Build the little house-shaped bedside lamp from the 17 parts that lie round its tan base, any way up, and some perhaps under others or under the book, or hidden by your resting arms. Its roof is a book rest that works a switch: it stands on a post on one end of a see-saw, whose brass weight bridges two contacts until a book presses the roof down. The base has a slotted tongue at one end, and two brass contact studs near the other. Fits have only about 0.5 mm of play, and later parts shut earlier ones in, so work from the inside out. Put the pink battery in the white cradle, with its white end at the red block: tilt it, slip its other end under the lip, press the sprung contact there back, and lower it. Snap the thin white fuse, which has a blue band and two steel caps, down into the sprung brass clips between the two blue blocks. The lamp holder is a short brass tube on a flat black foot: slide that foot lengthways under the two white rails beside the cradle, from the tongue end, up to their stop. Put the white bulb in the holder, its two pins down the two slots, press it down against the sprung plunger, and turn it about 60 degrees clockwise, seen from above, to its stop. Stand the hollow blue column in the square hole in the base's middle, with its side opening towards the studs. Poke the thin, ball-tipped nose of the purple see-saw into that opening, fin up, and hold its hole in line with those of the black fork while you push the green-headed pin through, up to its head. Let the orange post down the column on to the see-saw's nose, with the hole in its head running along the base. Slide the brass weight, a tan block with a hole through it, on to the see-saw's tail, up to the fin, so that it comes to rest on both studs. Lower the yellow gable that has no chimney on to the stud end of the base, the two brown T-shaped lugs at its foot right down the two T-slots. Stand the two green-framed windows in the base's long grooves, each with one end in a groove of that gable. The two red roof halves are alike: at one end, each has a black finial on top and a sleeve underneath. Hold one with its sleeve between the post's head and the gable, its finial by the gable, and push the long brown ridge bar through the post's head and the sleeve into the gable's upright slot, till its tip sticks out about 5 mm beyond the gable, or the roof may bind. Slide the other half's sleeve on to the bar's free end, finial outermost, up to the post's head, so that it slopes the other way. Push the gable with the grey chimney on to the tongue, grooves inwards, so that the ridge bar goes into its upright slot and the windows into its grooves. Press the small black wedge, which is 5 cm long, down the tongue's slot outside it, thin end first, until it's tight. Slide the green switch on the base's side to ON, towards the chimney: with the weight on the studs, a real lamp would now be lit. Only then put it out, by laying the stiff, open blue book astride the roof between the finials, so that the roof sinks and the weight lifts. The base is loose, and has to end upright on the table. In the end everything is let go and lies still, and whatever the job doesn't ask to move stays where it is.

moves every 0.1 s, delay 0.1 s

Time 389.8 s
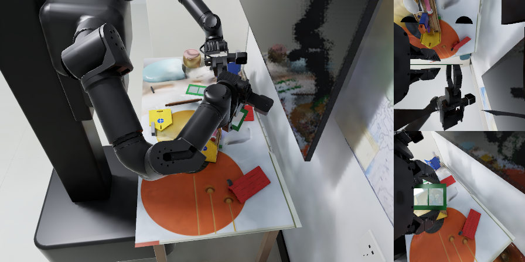C546 R537692453514589543453544424090e477640358 L525682466503543410483411457023e473615578

L501503494
L500502496
hold
L500500500500500500477
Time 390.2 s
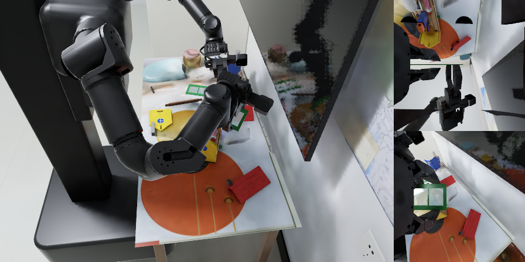C546 R537692453514589543453544424090e477640358 L525683464503543410483411457023e474615577

L500500500500500500477
L500500500500500500485
hold
hold
